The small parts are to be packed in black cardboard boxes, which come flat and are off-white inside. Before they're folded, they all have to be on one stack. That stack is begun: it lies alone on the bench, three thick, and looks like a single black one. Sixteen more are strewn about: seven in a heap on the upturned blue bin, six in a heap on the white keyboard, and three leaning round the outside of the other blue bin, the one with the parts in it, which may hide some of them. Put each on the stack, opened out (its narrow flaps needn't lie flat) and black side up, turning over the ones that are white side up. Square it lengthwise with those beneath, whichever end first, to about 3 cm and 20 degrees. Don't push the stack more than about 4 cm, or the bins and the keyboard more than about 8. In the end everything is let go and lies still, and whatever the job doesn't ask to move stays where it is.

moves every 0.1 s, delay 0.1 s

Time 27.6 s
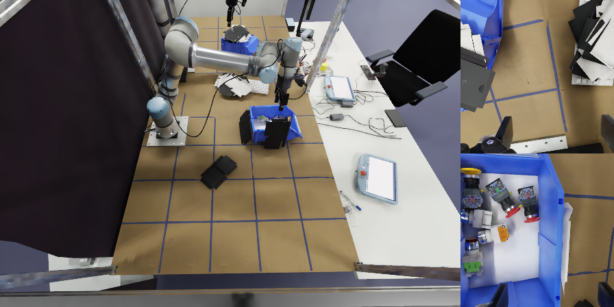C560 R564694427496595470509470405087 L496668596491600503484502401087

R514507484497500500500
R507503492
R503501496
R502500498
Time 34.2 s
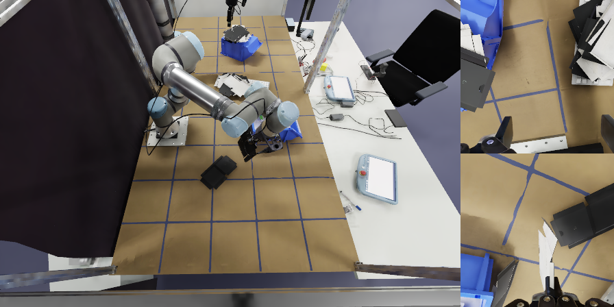C560 R520693370473593526408483465001 L496668596491600503484502401087

R417455474520578522499
R426454479520573522499
R436455483520567521499
R446458486519559519499
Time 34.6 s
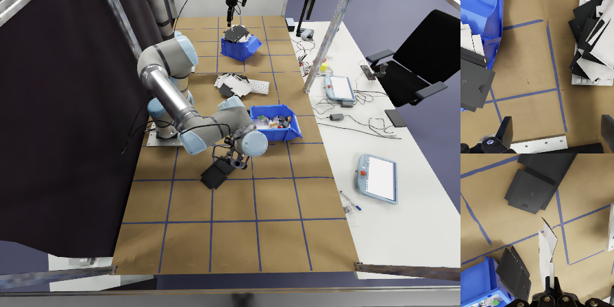C560 R499682363485582555409467524001 L496668596491600503484502401087

R456462488517550517499
R466469491515540514499
R476477493511529511499
R485485496508519507499
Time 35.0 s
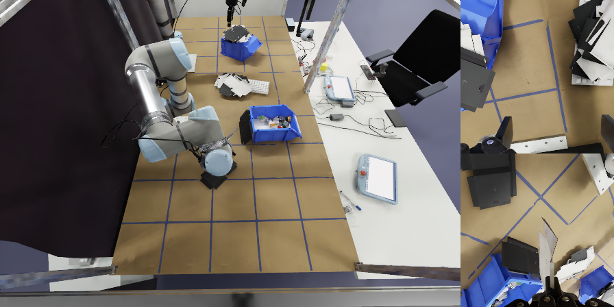C560 R488673359501572569432450554001 L496668596491600503484502401087

R491492498504511504499
R496496499502505502499
R498498500
hold
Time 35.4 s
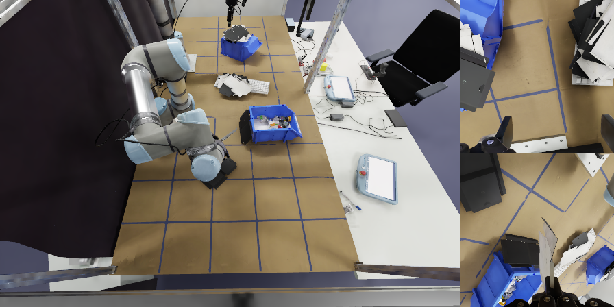C560 R485670359507569572441444559001 L496668596491600503484502401087

hold
R498507497502504501499
R493525489506513505499
R484553478512526510499
R474582470519540515499
